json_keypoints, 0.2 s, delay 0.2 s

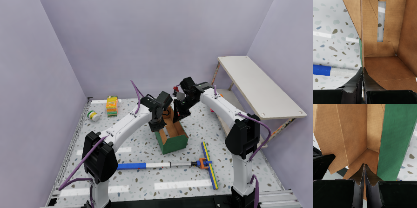R 374 -57 180, 9 53 -84, 21 -84 -50, 0. L 326 37 171, 37 -4 -93, 25 -96 14, 3. Camera -89 68 812, 68 -4 -73, -6 -100 0
{"right": {"points": [363.3, -120.3, 281.6, 372.3, -48.6, 185.3, 376.6, -65.4, 175.3]}, "left": {"points": [281.0, 41.5, 282.3, 328.8, 26.3, 172.7, 323.1, 48.0, 169.5]}}

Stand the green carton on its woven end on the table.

{"right": {"points": [360.9, -123.7, 274.9, 369.6, -52.5, 178.2, 374.1, -69.3, 168.3]}, "left": {"points": [285.6, 43.6, 278.7, 334.0, 29.8, 169.3, 328.9, 49.0, 166.5]}}
